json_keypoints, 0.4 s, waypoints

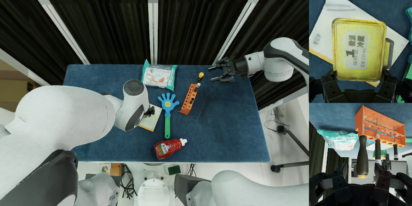R 583 -264 176, -12 89 -45, -99 -15 -2, 52. L 362 88 73, 0 -1 -100, 21 -98 1, 67. Camera 118 6 872, 38 2 -93, 7 -100 0
{"right": {"points": [597.7, -370.9, 229.8, 618.7, -259.1, 177.2, 547.6, -269.8, 175.4]}, "left": {"points": [361.5, 88.8, 192.8, 370.8, 45.0, 73.3, 352.8, 130.3, 72.4]}}

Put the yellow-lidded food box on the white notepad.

{"right": {"points": [597.6, -370.8, 229.8, 618.5, -259.2, 176.9, 547.3, -269.9, 175.2]}, "left": {"points": [363.6, 88.5, 184.6, 368.4, 64.5, 64.7, 358.5, 111.2, 64.5]}}
